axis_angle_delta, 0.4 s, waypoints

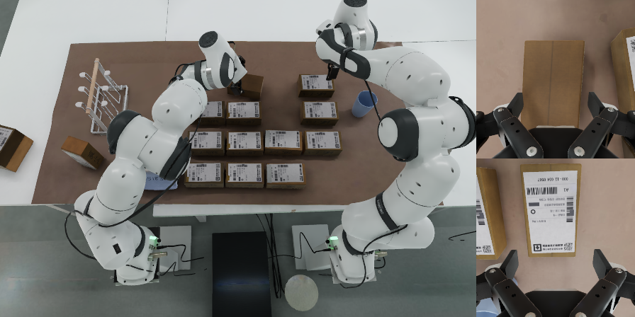R 645 -350 127, 2 -2 -100, 100 -3 2, 88. L 639 -9 61, 17 -34 -93, -96 15 -23, 88. Camera -140 10 1135, 37 1 -93, -1 -100 -1

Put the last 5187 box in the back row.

right position: -0.6 0.8 1.6; rotation: 0.79 0.57 0.24 2.6
left position: 2.2 -1.2 -1.4; rotation: 0.04 0.99 0.11 1.9; gripper: 8.8
